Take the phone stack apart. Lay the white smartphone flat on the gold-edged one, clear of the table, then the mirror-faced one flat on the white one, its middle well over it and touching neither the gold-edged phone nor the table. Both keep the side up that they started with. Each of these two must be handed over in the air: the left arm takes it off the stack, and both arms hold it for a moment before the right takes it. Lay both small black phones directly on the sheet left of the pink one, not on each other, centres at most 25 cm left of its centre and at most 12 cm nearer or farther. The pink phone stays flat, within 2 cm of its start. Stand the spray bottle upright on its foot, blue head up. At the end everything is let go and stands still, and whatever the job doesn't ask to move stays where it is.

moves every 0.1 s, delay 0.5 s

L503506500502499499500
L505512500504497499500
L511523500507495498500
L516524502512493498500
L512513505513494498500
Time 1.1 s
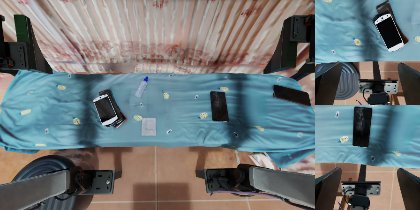C565 R584568306500589546600501499087 L422567305500585552600500500087

L510512510515492499500
L510517513516491499500
L512523510513492499500
L512522510514491499500
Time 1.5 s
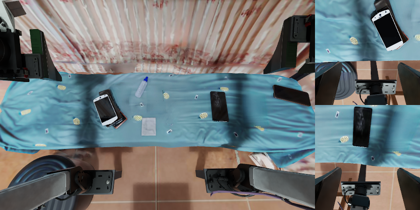C565 R584568306500589546600501499087 L425576304502587550600498501087

L511520514516490499500
L511519512516490499500
L510518513517489498500
L510517514519487498500
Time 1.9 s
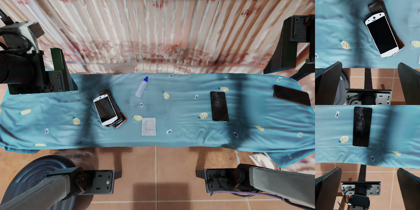C565 R584568306500589546600501499087 L431588302501583556600495505087

L508513514519486498500
L506506514520486498500
L502499516521485497500
L501497515521485497500
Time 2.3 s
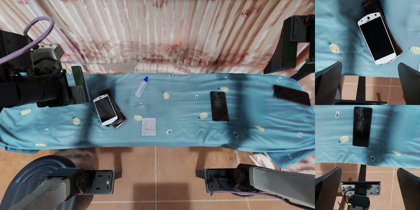C565 R584568306500589546600501499087 L436599302499579562599494509087

L501497513520485498500
L502498513520485498500
L501498512520485498500
L500498511520484498500
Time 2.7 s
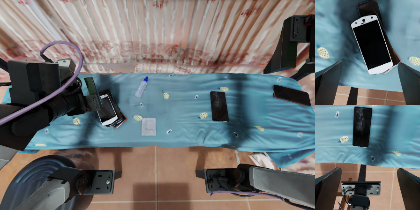C565 R584568306500589546600501499087 L440608303494571570598492517087

L500496511520484498500
L500496511520484497500
L499496510520483497500
L499497510520483498500
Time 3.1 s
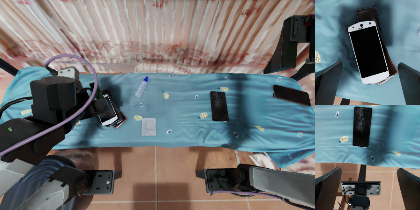C565 R584568306500589546600501499087 L442613304487563577597490524087

L500499509520483498500
L499499509519483498500
L497497508515485498500
L495494508513487499500
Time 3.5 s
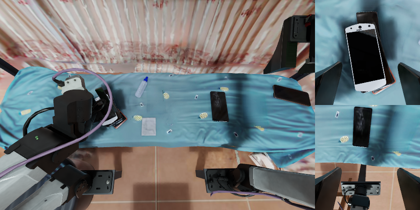C565 R584568306500589546600501499087 L444617305479553582594487532087

L495494506511490499500
L496497504508492500500
L496499502506493500500
L496500502504494501500
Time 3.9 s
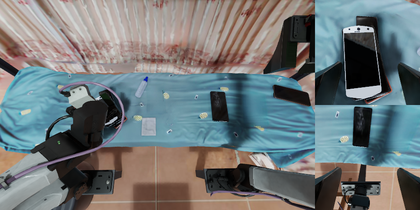C565 R584568306500589546600501499087 L445621306472543586591485538087

L495502501503495501500
L495502501502496502500
L496501501502496502500
L496499501502496501500
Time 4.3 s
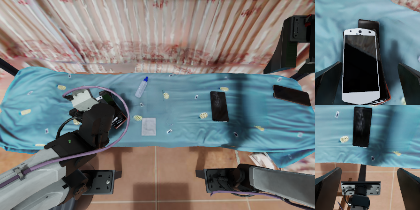C565 R584568306500589546600501499087 L445622307466538586589483543087

L497497501502497501500
L497496501503497500500
L497496501503497500500
L497495501503497500500
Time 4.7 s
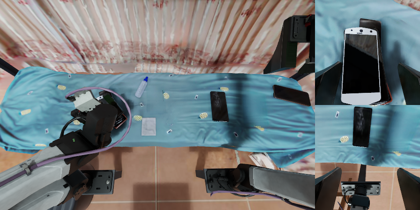C565 R584568306500589546600501499087 L445623307464538585588485544087

L497496501503497500500
L498497500
L499498500
hold
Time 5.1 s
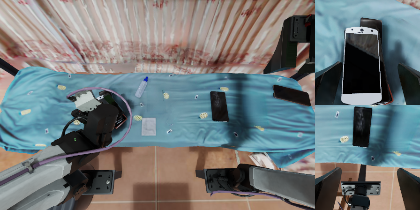C565 R584568306500589546600501499087 L445624307464538585588485545087

hold
hold
hold
L501509498496501503500
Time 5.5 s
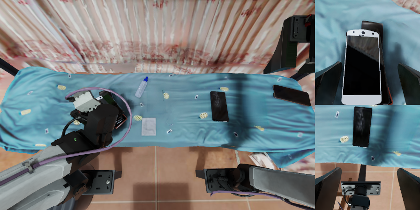C565 R584568306500589546600501499087 L444623307461536585587484546087

L502516497493502505500
L502516497494502505500
L501515497494501504500
L500513497494501504500
L499513497494501504500
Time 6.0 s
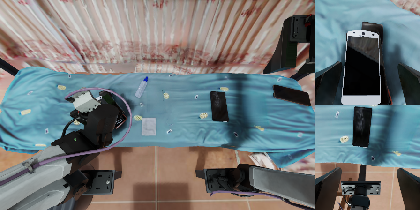C565 R584568306500589546600501499087 L444623307461536585587484547087

L499512497495501504500
L499511497495501504500
L498512497495501504500
L498509498496500503500
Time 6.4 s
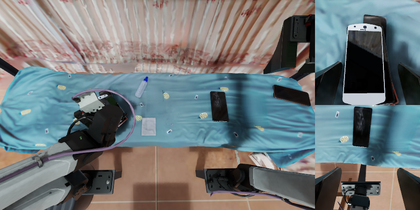C565 R584568306500589546600501499087 L444628306460539583588492546087

L498508498496500503500
L498508498496501503500
L499506498497500502500
L499504499
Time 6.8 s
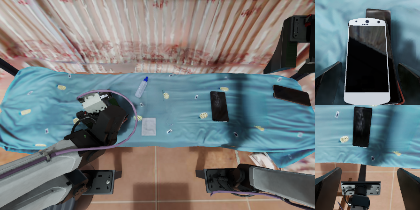C565 R584568306500589546600501499087 L444631306459541581589496546087

L499503499
L499502499
L499502499
L499502499
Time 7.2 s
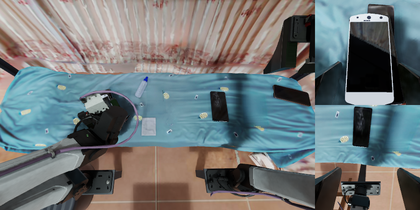C565 R584568306500589546600501499087 L443633305458543580589499546087

L499502499
L499502499
hold
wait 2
L500501499499501501461
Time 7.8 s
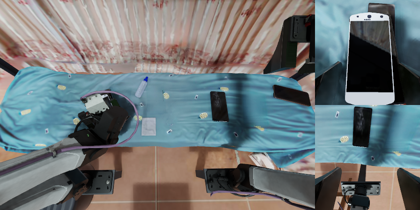C565 R584568306500589546600501499087 L443633305458543580589500546087

L500501499499501501461
L500501499499501501477
L500501499499500501480
L500501499499500500480
L500500499499500500480
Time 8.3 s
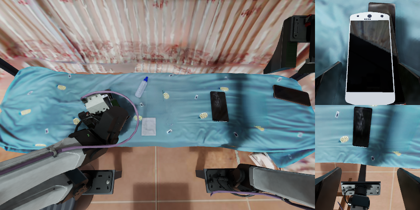C565 R584568306500589546600501499087 L443634305458543580589500546072

R497502500501498500500 L500497500500501499490
R493505500502497500500 L501493501502501498490
R487508501505494500500 L504483503506501495490
R483506501509492499500 L506475505509501492490
R478503502512490499500 L513473507510505492490
R477501504514490499500 L519476508509509493490
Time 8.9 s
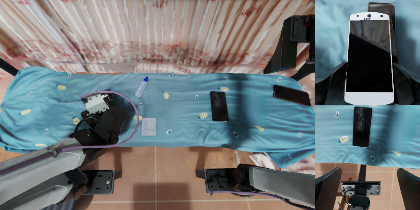C565 R584568306500589546600501499087 L443634305458543580589500546069

R477503507514489500500 L527482508505517495490
R477504508513489500500 L533483509504523496490
R477504509514489501500 L539482510505527495490
R475503509514489502500 L544480512506529495490
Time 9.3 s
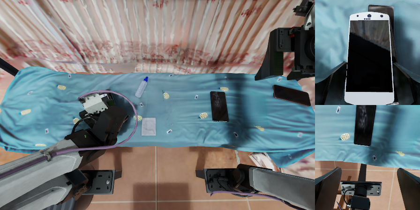C565 R580574305497589545600501504087 L444630305460541582589495546069

R475503508514489502500 L547479512506531494490
R474501509514489502500 L549476513507532494490
R474502509514488503500 L550474513508532493490
R474502509514488503500 L550472513508532493490
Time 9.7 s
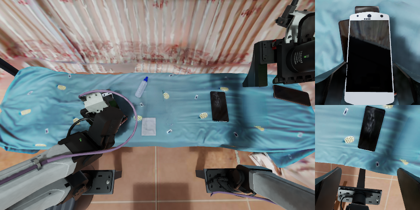C565 R574580305493586551599499514087 L449629305474544586595497531069

R474502509514488504500 L550470513509532492490
R473501509515488504500 L550469515509532492490
R472501509515488504500 L552466516510533492490
R472500509515488504500 L554463518510534491490
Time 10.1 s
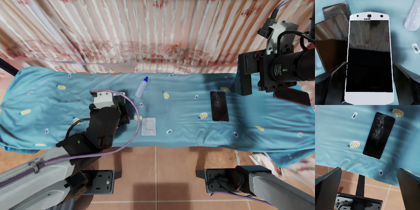C565 R567585305488582555597499524087 L460629305499548588600497503069

R472499509515488505500 L557457519512534490490
R472499509514488505500 L557455520513534489490
R472499509514488506500 L557456518513534489490
R472498509514488506500 L555457517513534488490
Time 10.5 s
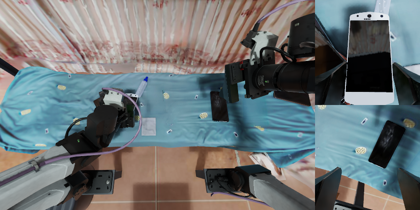C565 R560591305480578559594498534087 L469631304522553582597497476069

R474497509514488506500 L552457517513535488490
R474495508515488506500 L549457516514535488490
R475494508515487507500 L545458515514535488490
R476493507515487507500 L542460512514536489490
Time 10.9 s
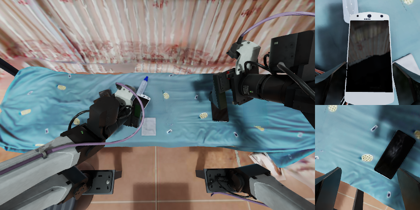C565 R553596306472574562590498543087 L480631304544555571587494451069

R477491508514487507500 L539462510513536489490
R476491507514486507500 L537465507512536490490
R476491507514486507500 L534470504510536491490
R476492505514486508500 L532473501509536492490
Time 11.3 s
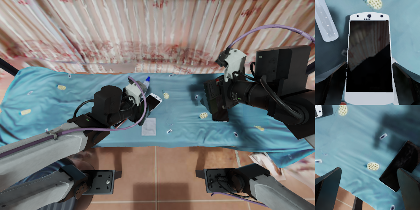C565 R548601306465570563587498550087 L488629305561555557572490432069

R475491505514486508500 L530475500509536492490
R475490505515485508500 L529477498508537492490
R475489505515485508500 L527478497507537492490
R476489505514485508500 L525480496506536492490
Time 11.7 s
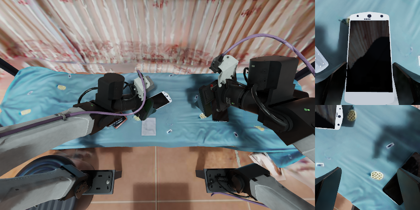C565 R543605307456564563581498559087 L497626308579550536547489412069

R475490505514485509500 L523481494505536491490
R475491505513485509500 L522482492504535491490
R475495504512485508500 L521483490502535491490
R476495504511486508500 L520484487501533491490
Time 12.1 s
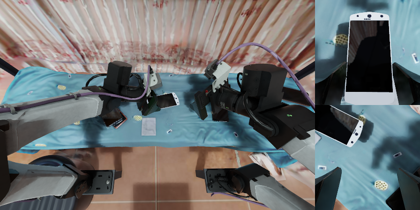C565 R538608307446558562575498567087 L504624309586550512519491402069

R480492503510488507500 L515485485499527491490
R482491503510489507500 L513485481498524491490
R483490503509490506500 L513484480496522491490
R483493502509490506500 L516483483496521490490
